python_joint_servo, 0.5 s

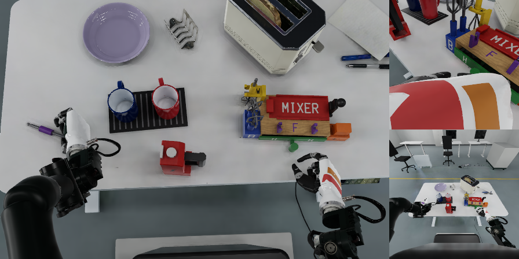R joints -18 -8 72 109 -108 -10 -42, 342 -231 71, 61 62 -50, 71 -70 0, 10, tips -49 113 193, -56 148 212, -55 106 159, -75 108 152, -96 111 146. L joints -70 12 62 -61 89 4 44, 444 391 6, -1 49 -87, 96 -23 -14, 6, tips 35 123 186, 39 162 194, 42 129 142, 58 138 132, 77 146 123. Camera 166 35 1075, 26 -1 -97, -3 -100 0
right.servo_j([-0.317, -0.143, 1.251, 1.908, -1.892, -0.169, -0.729])
right.gripper.move(0.010)
right.move_thumb(-0.049, 0.113, 0.193)
right.move_index(-0.056, 0.148, 0.212)
right.move_middle(-0.055, 0.106, 0.159)
right.move_ring(-0.075, 0.108, 0.152)
right.move_little(-0.096, 0.111, 0.146)
left.servo_j([-1.218, 0.201, 1.082, -1.062, 1.554, 0.062, 0.770])
left.gripper.move(0.006)
left.move_thumb(0.035, 0.123, 0.186)
left.move_index(0.039, 0.162, 0.194)
left.move_middle(0.042, 0.129, 0.142)
left.move_ring(0.058, 0.138, 0.132)
left.move_little(0.077, 0.146, 0.123)

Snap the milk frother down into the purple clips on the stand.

right.gripper.move(0.008)
right.move_index(-0.057, 0.148, 0.212)
left.servo_j([-1.294, -0.043, 1.386, -1.063, 1.095, 0.189, 0.774])
left.gripper.move(0.000)
left.move_thumb(0.035, 0.122, 0.186)
